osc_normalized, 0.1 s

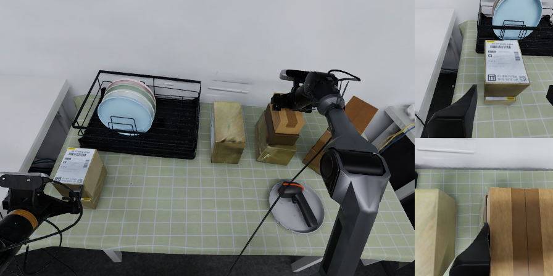R 548 -392 196, 48 -5 -88, -12 -99 -1, 78. L 303 274 175, 79 -11 -60, -14 -99 0, 99. Camera 0 4 765, 60 -16 -79, -12 -99 11

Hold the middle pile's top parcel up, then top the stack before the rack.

[0.000, 0.002, 0.009, 0.000, 0.000, 0.000, 0.25, 0.000, 0.000, 0.000, 0.000, 0.000, 0.000, -1.00]
